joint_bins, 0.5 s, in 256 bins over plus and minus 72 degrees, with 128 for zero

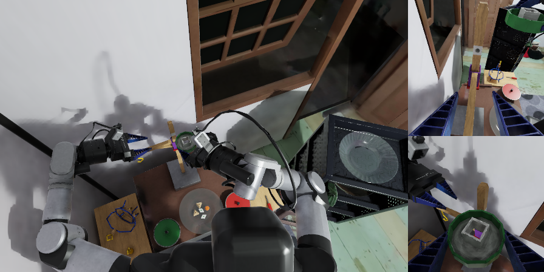R joints -70 -29 30 -125 -40 80 -54, 429 117 560, 61 70 -37, 75 -66 0, 76. L joints -45 81 -29 -66 -29 -75 -14, 466 276 490, 33 -88 -34, -91 -39 11, 52. Camera 48 59 1342, 46 -1 -89, -4 -100 -1

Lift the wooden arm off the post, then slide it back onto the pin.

128 128 128 128 128 128 128 86 118 120 122 129 115 131 133 128
